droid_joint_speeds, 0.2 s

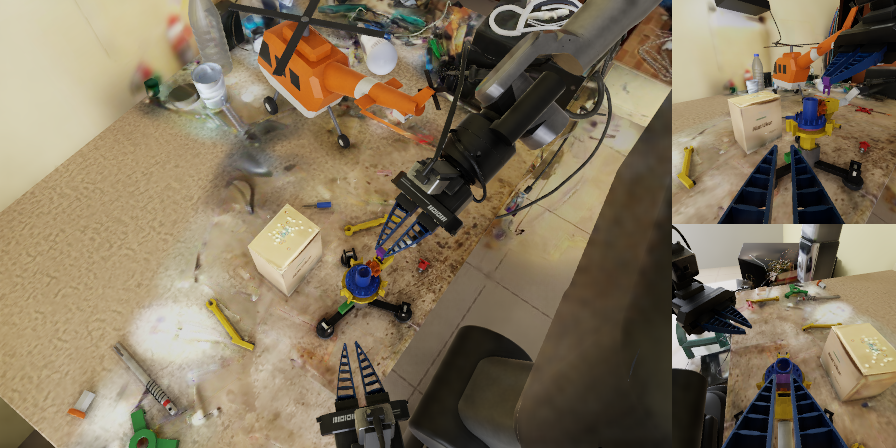R joints -37 -75 81 -118 -12 -9 -63, 247 -50 166, 21 85 -48, 97 -23 2, 13. L joints 26 24 -22 -81 -26 -56 65, 208 98 114, 70 -71 0, -71 -70 0, 13. Camera 156 215 733, 27 -40 -88, -82 -57 0

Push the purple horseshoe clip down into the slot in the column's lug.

[0.01, 0.01, -0.01, 0.00, 0.00, 0.00, 0.00, 1.00, 0.00, 0.00, 0.00, 0.00, 0.01, 0.00, 0.00, 0.87]
